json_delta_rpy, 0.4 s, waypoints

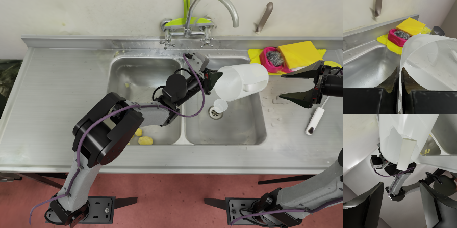R 349 -338 381, 43 75 -50, -63 -15 -76, 59. L 444 -166 306, 60 -79 15, -79 -56 25, 3. Camera 51 -2 864, 39 0 -92, 1 -100 0

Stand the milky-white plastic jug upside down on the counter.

{"right": {"position": {"x": 0.0, "y": 7.4, "z": 5.5}, "rotation": {"roll": 4.7, "pitch": 1.7, "yaw": -0.5}, "grip": 0.66}, "left": {"position": {"x": -5.6, "y": -1.5, "z": 18.1}, "rotation": {"roll": -5.2, "pitch": -2.7, "yaw": -2.4}, "grip": 0.00}}
